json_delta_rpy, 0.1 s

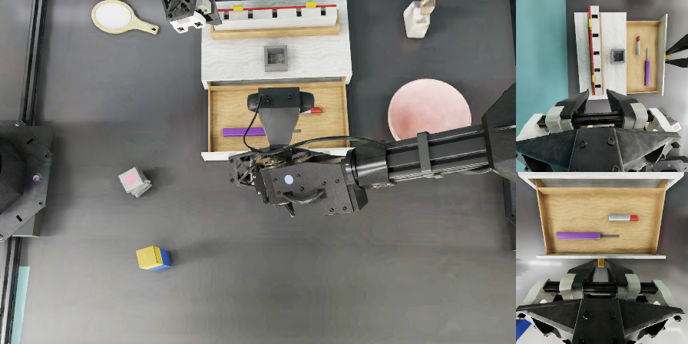R 42 -10 28, 38 1 -93, 4 -100 0, 13. L 274 95 112, 1 -40 -92, -100 -4 0, 39. Camera -164 -9 804, 23 4 -97, 3 -100 -4

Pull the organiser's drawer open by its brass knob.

{"right": {"grip": 0.08}, "left": {"position": {"x": -0.1, "y": 0.3, "z": -0.5}, "rotation": {"roll": 0.0, "pitch": 0.2, "yaw": 0.0}, "grip": 0.58}}
